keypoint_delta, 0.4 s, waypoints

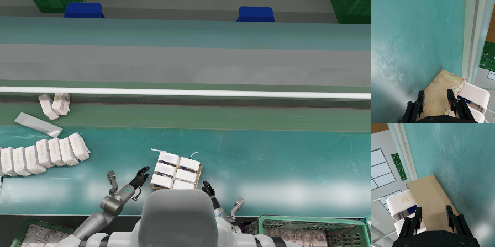R 115 1204 249, -35 37 86, -6 91 -42, 41. L -168 1209 318, 43 56 71, 16 -82 55, 40. Camera 1258, 2 90 44, 100 -2 0

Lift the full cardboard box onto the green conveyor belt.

R504504495500513496493501494 L500500500500504497501496502
